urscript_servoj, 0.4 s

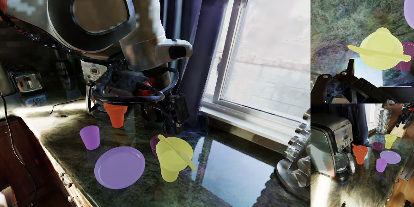R joints -11 -17 -10 -132 -10 129 -10, 479 -210 253, 18 -17 -97, 11 98 -15, 88. Camera 217 -400 493, 67 58 -47, 66 -75 2
servoj([-0.1975, -0.2958, -0.1698, -2.2993, -0.1798, 2.2488, -0.1751])
rq_move(1)

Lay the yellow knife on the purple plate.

servoj([-0.0904, -0.1224, -0.3138, -2.1757, 0.0188, 2.2056, -0.9782])
